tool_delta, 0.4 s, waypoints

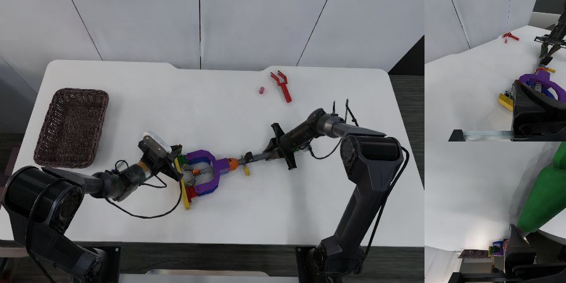R 221 882 349, -52 84 -13, 27 2 -96, 21. L -91 785 323, 57 50 66, 76 0 -66, 8. Camera 903, 2 91 41, 100 -3 0

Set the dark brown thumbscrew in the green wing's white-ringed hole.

R500500500500500500479 L501489505501498501492
